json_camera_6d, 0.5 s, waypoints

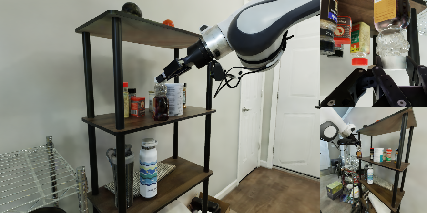R 8 -91 592, -79 46 41, -39 14 -91, 40. Camera 514, 0 -99 -16
{"arm": {"position": [0.008, -0.091, 0.592], "rotation": [0.477, 0.877, -0.065, -0.386, 0.143, -0.911], "gripper": 0.040}}

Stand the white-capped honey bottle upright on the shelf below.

{"arm": {"position": [0.078, -0.054, 0.601], "rotation": [0.478, 0.876, -0.054, -0.369, 0.144, -0.918], "gripper": 0.000}}
